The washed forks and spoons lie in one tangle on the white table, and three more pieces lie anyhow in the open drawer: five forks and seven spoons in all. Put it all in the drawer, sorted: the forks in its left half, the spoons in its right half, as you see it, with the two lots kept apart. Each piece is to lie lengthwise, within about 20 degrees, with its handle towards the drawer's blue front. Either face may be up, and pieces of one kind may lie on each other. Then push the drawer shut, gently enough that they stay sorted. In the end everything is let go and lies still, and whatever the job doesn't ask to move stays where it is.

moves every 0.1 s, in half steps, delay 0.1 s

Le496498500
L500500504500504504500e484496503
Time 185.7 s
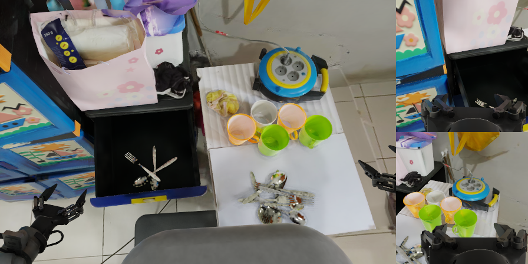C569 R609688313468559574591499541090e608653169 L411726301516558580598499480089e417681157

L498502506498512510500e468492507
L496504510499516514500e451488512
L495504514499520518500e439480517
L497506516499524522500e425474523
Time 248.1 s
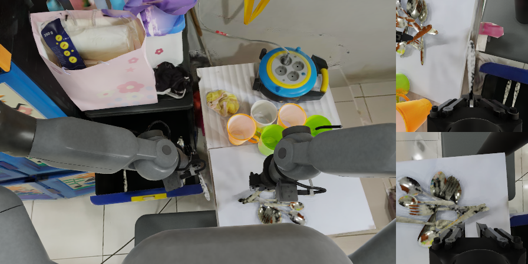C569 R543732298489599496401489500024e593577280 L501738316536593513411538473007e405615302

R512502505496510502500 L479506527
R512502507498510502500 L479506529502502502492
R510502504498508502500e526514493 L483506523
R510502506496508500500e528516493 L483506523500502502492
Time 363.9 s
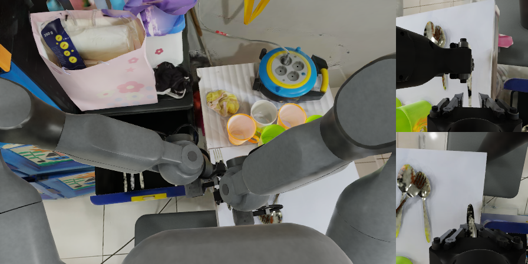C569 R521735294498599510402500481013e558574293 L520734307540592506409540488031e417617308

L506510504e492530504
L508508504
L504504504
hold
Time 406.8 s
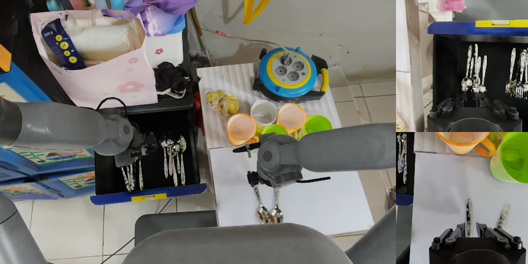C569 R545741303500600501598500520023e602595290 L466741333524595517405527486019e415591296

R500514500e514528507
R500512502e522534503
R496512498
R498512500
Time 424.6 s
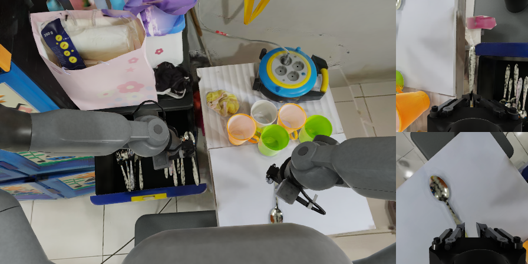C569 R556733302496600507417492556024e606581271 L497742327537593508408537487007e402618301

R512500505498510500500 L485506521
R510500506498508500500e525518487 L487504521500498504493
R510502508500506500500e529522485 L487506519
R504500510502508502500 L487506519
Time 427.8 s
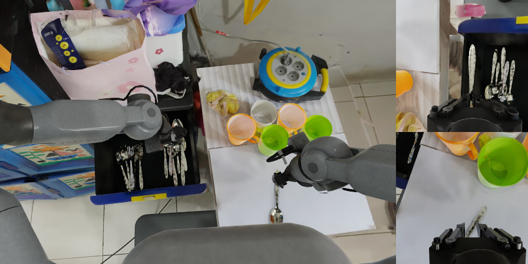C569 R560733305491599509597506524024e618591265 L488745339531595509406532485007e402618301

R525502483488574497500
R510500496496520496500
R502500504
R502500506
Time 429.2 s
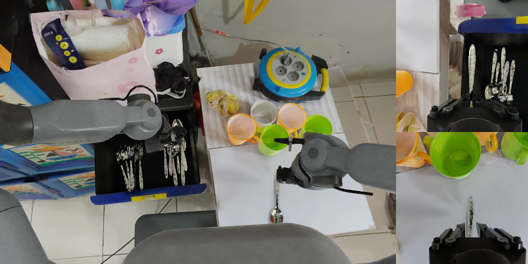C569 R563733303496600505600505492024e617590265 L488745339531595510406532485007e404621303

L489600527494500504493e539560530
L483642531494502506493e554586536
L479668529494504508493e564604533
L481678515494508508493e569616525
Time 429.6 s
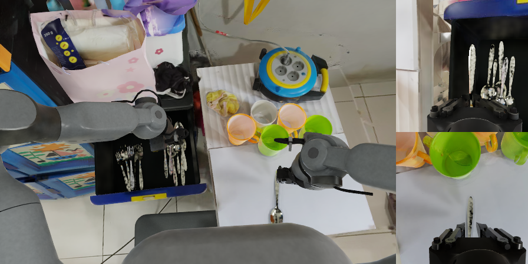C569 R563733303496600505600505492024e617590265 L487772344528596505405529487007e413635308

L482668505496510506493e567614513
L488648495496510506493e560604503
L492614492498508504493e550582498
L496568496e530550497
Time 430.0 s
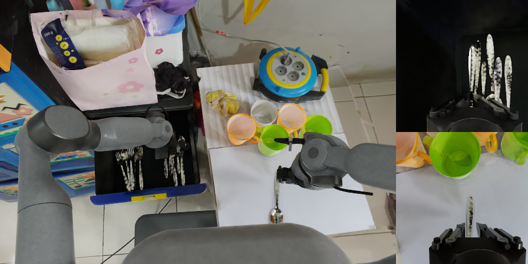C569 R563733303496600505600505492024e617590265 L486801342526597500404526494007e424654310

L492526502e510518498
L496504502
hold
hold
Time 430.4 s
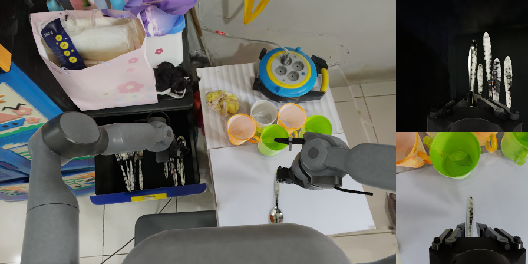C569 R563733303496600505600505492024e617591266 L485805342525597500403525494007e427658310

hold
R500508502 L498500502500500500514
R500514502498502498500 L498500500500500500510
R498518502496502498500e513532517 L498500500500500502508
R498518504496500498500e517538517
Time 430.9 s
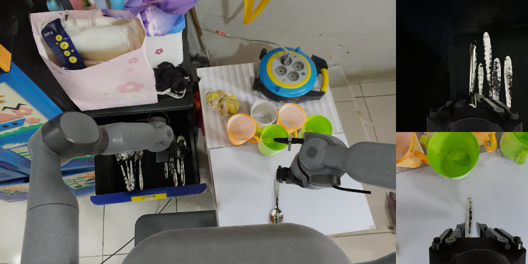C569 R564735303498600504600502491024e617592268 L485805342525597500403525494016e427658310

R492524504496502498500 L498488500
R494526504494502496500 L494480500
R498520500e505528522 L492482500
R500518500e516534507 L494482498
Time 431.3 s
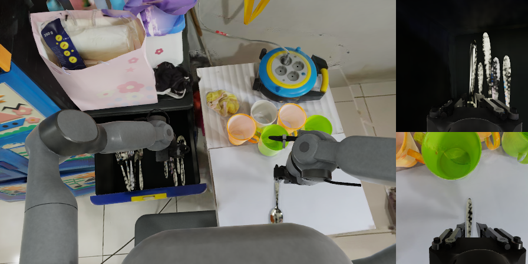C569 R564740304500600501600500490024e618598273 L485801342524597500403524495016e426655310

R492518500 L496480498
R496518500498502500500 L494480500
R496516502 L494482500
R496510500e516532499 L496488498
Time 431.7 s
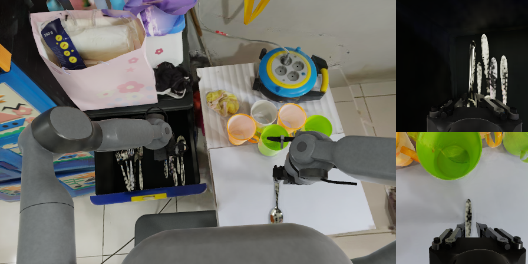C569 R563743304500600500599500489024e619602275 L484798342524597500403524495016e424653311

R496508500e524536491 L498490500
R492508500 L498488498
R496508500 L496486500
R498508500 L496488500e484496497
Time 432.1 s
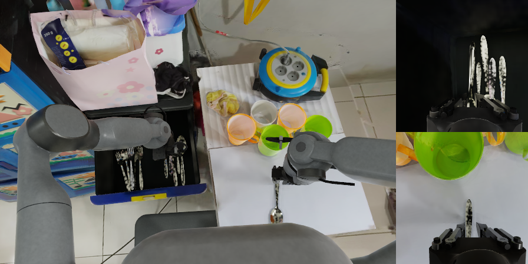C569 R563745304501600500599499489024e622606274 L483796343524597500403524495016e423651310

R496506500e514526493 L498490500e486498497
R496506502e518530491 L500490498
R494506500 L500490496
R496506500 L496490498
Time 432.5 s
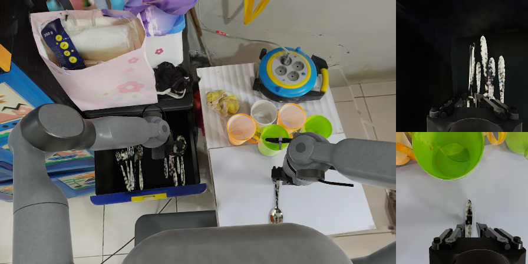C569 R563746304500600500599500489024e623609274 L483794342524597500403524495016e421649310

R496506500 L498490498
R496506502e510522496 L498490500
R498506502e514526493 L498490500
R496506500 L496490500
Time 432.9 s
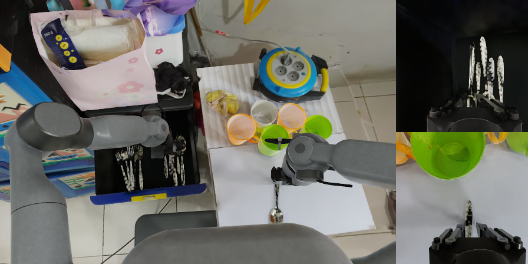C569 R563747304501600500599499490024e624611274 L482792342524597500403524495016e420648310

R496506500 L496490498
R496506502 L498488498
R498504502e506514496 L498494498
Re508514494 L500498500
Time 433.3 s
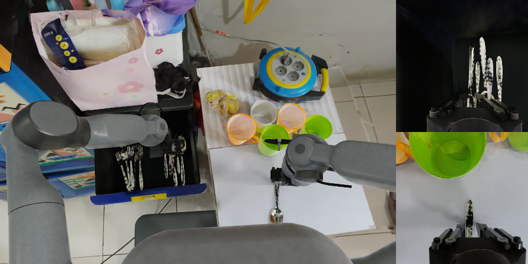C569 R563748304500600500599500490024e624613274 L482790342524597500403524495016e419647310

hold
hold
R498502500500500500476
R498504500500500500476
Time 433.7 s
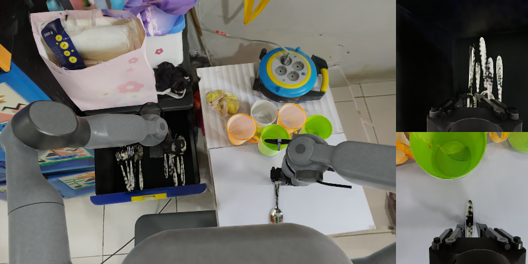C569 R563748304501600500599499490013e625614273 L482790342524597500403524495016e419646310

R498502500500500500487
R498502500500502502489e506510496
R498502500500502502489e506510494
R498502500500500500489
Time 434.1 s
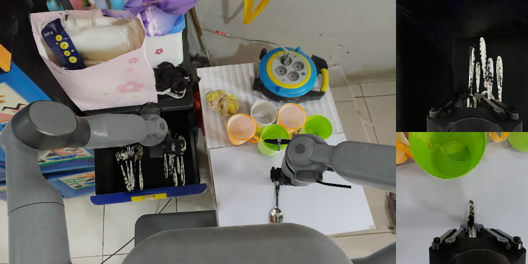C569 R563748304500600500599500489012e625615273 L482790342524597500403524494016e419647310

hold
R498490500
R498480500
R496472500502500504490
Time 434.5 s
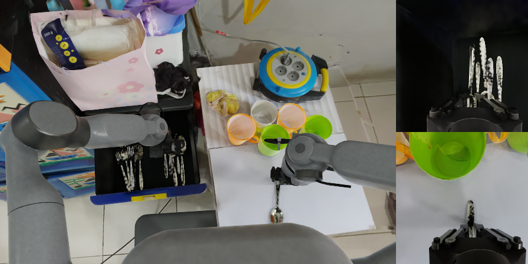C569 R563745305501600500599499490012e627615271 L482790342524597500403524494016e419647310

R494470498504498504490e524516457
R492470498504498504490
R486468501504498506490
R490468502506498506490
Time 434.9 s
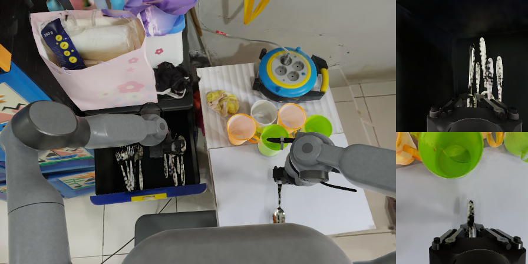C569 R563740304499600502600501491012e630617265 L482790342524597500403524494016e419647310

R490470500506498506490
R490470498504498506490
R492478500
R484488497504494502490
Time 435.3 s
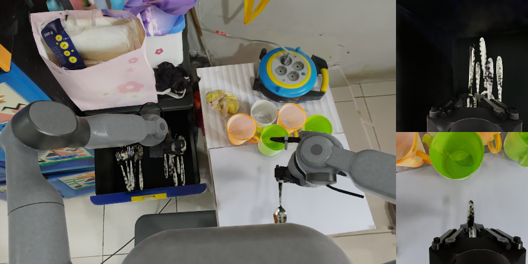C569 R562735304497600505600504494012e632618260 L482790342524597500403524494016e419647310

R474492491504486500490
R467492489502480500490
R470492493502480500490
R480494495502488500490
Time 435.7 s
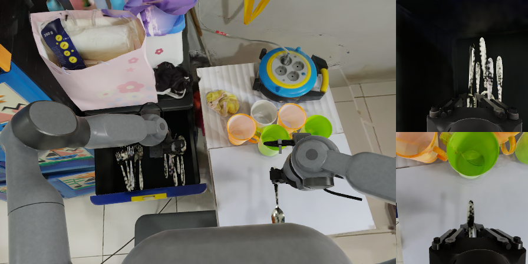C569 R557733303496600506600504505012e631616262 L482790342524597500403524494016e419647310

R480498493502488500490
R474500493502482500490
R467500489502480498490e472468543
R469500489502480498490e468466545
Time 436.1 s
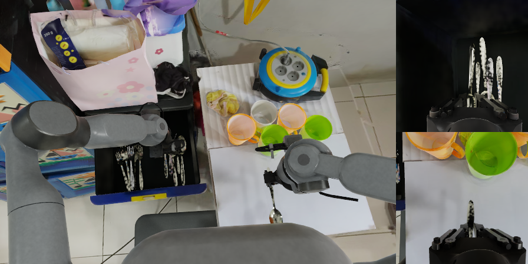C569 R552733302496600507599503516012e627612268 L482790342524597500403524494016e419647310

R471500489500480498490
R471502489500480498490
R467502489502480498490
R467502489502480498490
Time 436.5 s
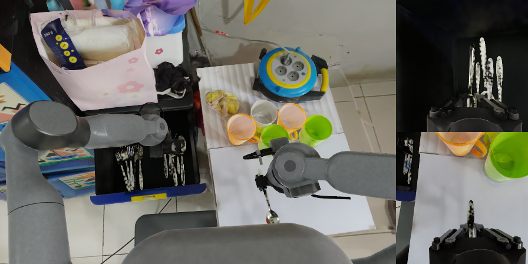C569 R547734301497600508596501527012e622608275 L482790342524597500403524494016e419647310

R467500489502478498490
R467500489500480498490
R467502487500480498490
R467502489502480498490
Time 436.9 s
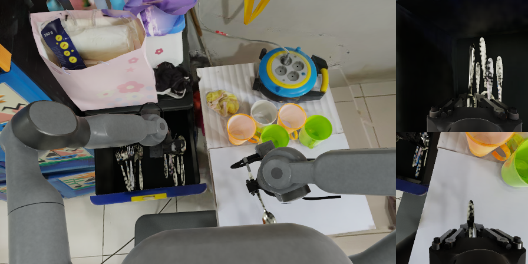C569 R541734299497600508592499540012e616605282 L482790342524597500403524494016e419647310

R467502487502480498490
R467500487500480498490
R467500487500480500490
R469502489502480500490
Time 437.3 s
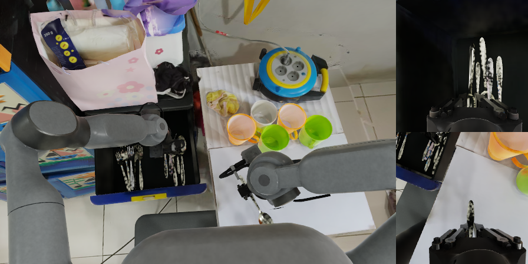C569 R535734298498600509585497553012e608602289 L482790342524597500403524494016e419647310

R480502491500486500490e467482522
R480500491500488500490e465480522
R482500497502488498490
R478500493502486498490
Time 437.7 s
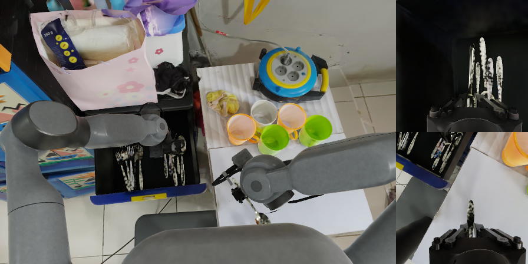C569 R532734297498600509580496560012e602600293 L482790342524597500403524494016e419647310

R478500491500486498490
R480500493500488500490
R482500495500490500490
R486500495500492500490
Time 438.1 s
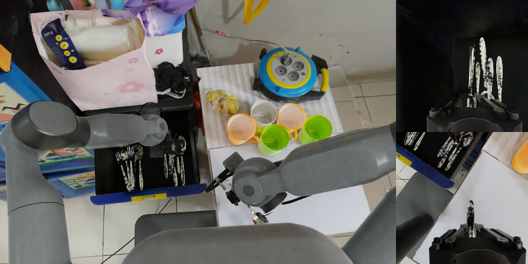C569 R528734296498600510575495566012e598599297 L482790342524597500403524494016e419647310

R486500495500492500490
R486500495500492500490e474488511
R486500497500492500490e472486511
R490500498502494498490
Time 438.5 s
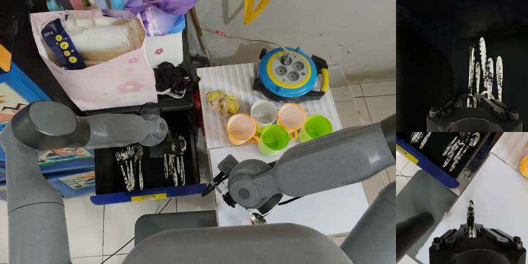C569 R526734295498600510571494570012e594598298 L482790342524597500403524494016e419647310

R490500498502494500490
R488500495500492500490
R488500493500492500490
R486500495500492500490
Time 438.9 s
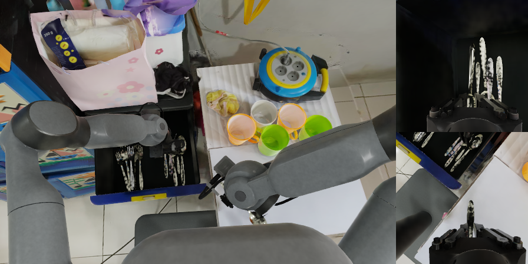C569 R525734295499599510569493572012e591597300 L482790342524597500403524494016e419647310

R486500495500494500490
R486500495500494500490
R488502497500494500490e476488507
R488502497500494500490e476486505
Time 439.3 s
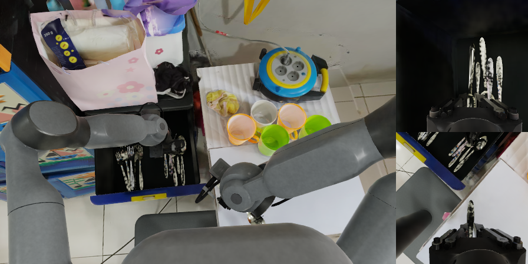C569 R522735294498599510565493575012e588597301 L482790342524597500403524494016e419647310

R494500500502450494490
R498498500502404490490
R502500500502394490490e465458490
R502500498502396490490e447444486
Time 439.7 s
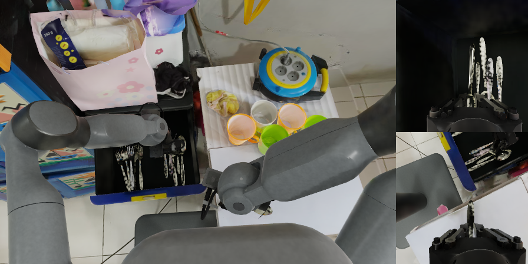C569 R520735294496599510514491599012e583592301 L482790342524597500403524494016e419647310

R512498499503394484490
R508498498503390486490
R508500500503388486490e403426470
R512500499503386484490e400432468
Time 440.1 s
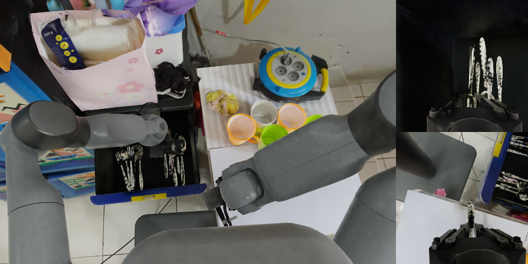C569 R520735294496599510431490572012e569581297 L482790342524597500403524494016e419647310

R518500503505390482490
R510500502503392486490
R512500503505394486490e473484487
R512498505505394486490e498498496
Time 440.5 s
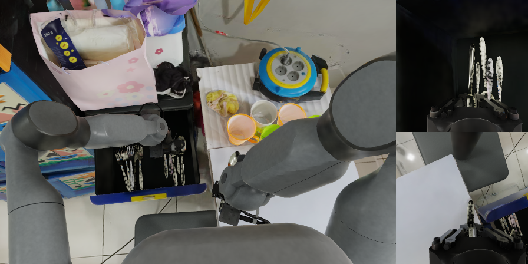C569 R521735294498599511400498496012e557573293 L482790342524597500403524494016e419647310

R498500496500442494490
R502500502500490498490
hold
hold
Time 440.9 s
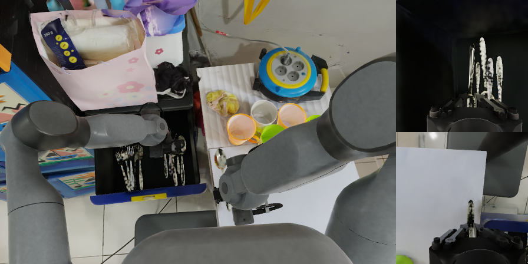C569 R521735295498599510402500482012e557573292 L482790342524597500403524494016e419646310

hold
L503456484504496498515
L505414470506492498515
L514392459506492496510
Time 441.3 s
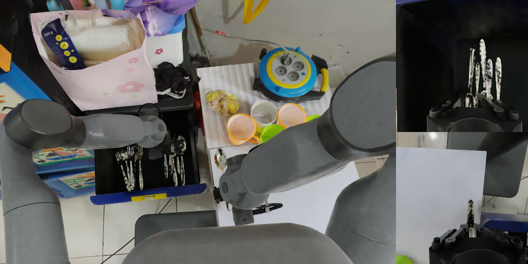C569 R521735294498599510402500482012e557573292 L481779340525597505404525490029e414639308

L520394453508492494500
L526400445506494494500
L533402440502498494500
L545406442500500492500
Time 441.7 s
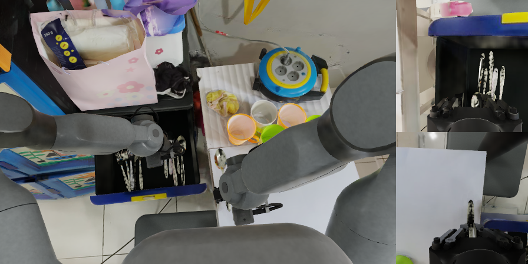C569 R521735294498599510402500482012e557573292 L486759330528596509405529487030e406625304

L548410444500500490500
L553416440500502490500
L555418439500504492500
L559420439498504490500
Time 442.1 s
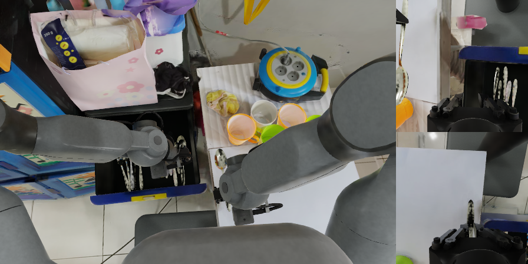C569 R521735294498599510402500482012e557573292 L495744320533594509407534486030e403618302

L557420441498502490500
L555420441498502490500
L557418441498504490500
L533452466
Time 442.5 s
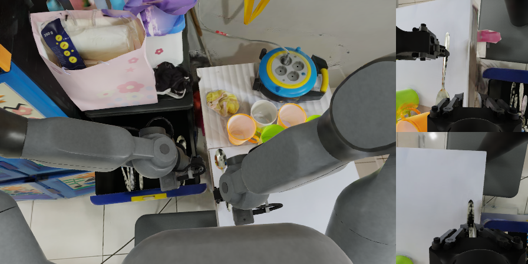C569 R521735294498599510402500482012e557573292 L507727307540591506410541486030e403612300

L512484489
hold
hold
L524508499
L544514500
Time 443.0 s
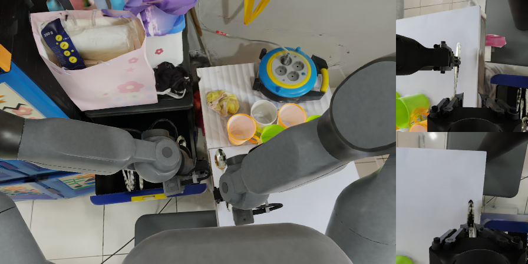C569 R521735294498599510402500482012e557573292 L510726306540591506410541487030e405611301

L548512502
L538508504
L526514505
L516518505
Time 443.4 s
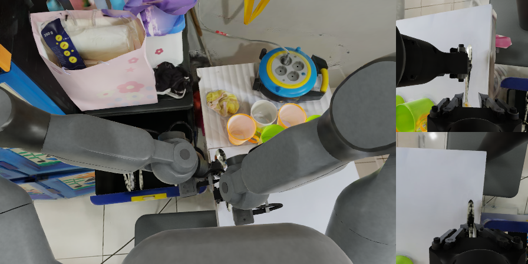C569 R521735294498599510402500482012e557573292 L518729306540591506410541487030e413614305

L510516506
L508514504
L508512504e500528506
L506512504e498530506
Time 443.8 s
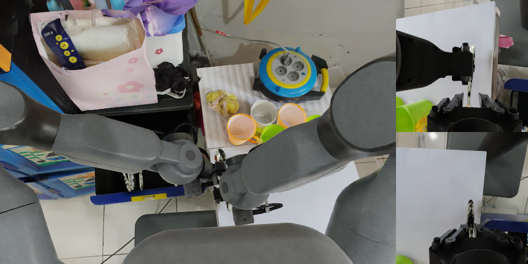C569 R521735294498599510402500482012e557573292 L519732306540591505409541487030e415617307

L508510504
L506508506
L506506504
L502502504
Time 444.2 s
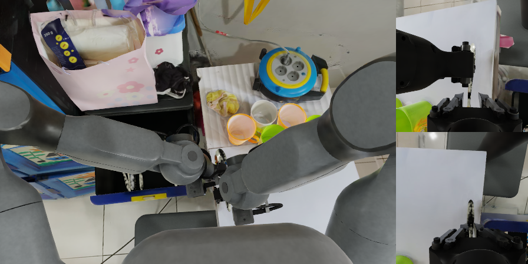C569 R521735294498599510402500482012e557573292 L520734307540591505410541487030e415620308

hold
hold
L502500502502500500469
L502500502502500500469
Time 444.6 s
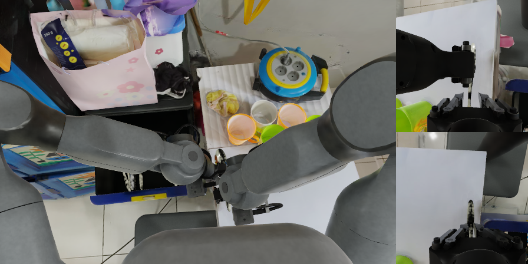C569 R521735294498599510402500482012e557573292 L521733307540591506410541487013e415620308

L502500500500500500481
L500500498500500500493
L500500498500500500493
L500500498500500500493
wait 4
R500500500500500500514
R500500500500500500513
